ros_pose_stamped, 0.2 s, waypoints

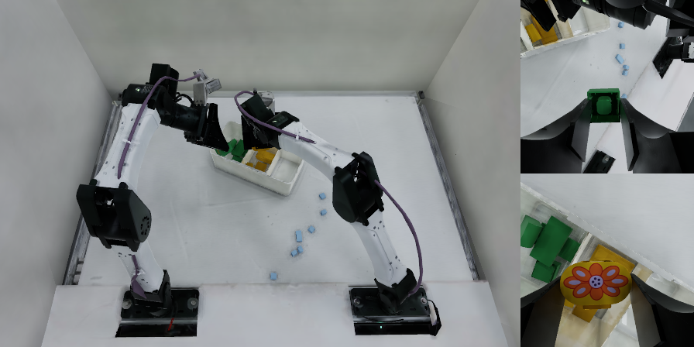R 465 32 104, 65 8 -76, 11 -99 -2, 63. L 339 135 266, 14 -79 -60, -54 -57 62, 31. Camera -173 42 969, 52 -1 -86, -1 -100 0
right_pose: {position: {x: 0.4655, y: 0.0321, z: 0.1045}, orientation: {x: -0.937, y: -0.048, z: -0.346, w: 0.026}}
right_gripper: {position: 0.0634}
left_pose: {position: {x: 0.3389, y: 0.1354, z: 0.2658}, orientation: {x: 0.866, y: -0.226, z: 0.187, w: 0.406}}
left_gripper: {position: 0.0312}

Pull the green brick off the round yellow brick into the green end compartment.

right_pose: {position: {x: 0.4627, y: 0.0243, z: 0.0889}, orientation: {x: -0.942, y: -0.043, z: -0.333, w: 0.010}}
right_gripper: {position: 0.0222}
left_pose: {position: {x: 0.3390, y: 0.1355, z: 0.2658}, orientation: {x: 0.867, y: -0.230, z: 0.189, w: 0.401}}
left_gripper: {position: 0.0000}
